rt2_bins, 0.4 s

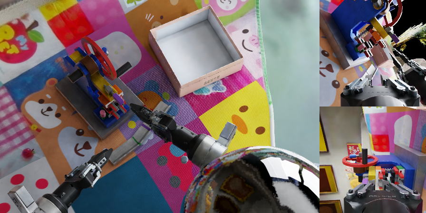R 431 -13 132, 85 52 -8, -8 -2 -100, 17. L 368 87 89, 48 -82 -30, -39 -51 77, 21. Camera 33 93 1113, 35 -15 -92, -40 -92 0

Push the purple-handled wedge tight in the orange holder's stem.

0 128 128 128 128 128 128 215 125 114 116 173 107 98 201
